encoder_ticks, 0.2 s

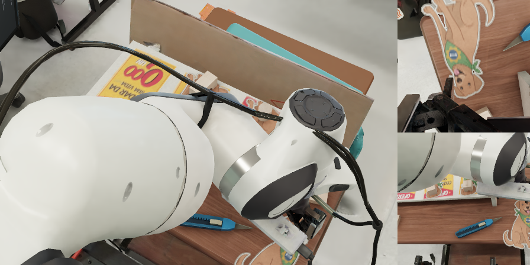R joints -10 14 -9 -127 1 142 -11, 516 -182 133, -2 -1 -100, 18 98 -2, 82. Camera 173 -236 962, 43 28 -86, 55 -83 0
1936,2213,1941,600,2063,3659,1922,82

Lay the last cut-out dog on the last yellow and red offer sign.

1899,2233,1942,574,2100,3721,1849,82
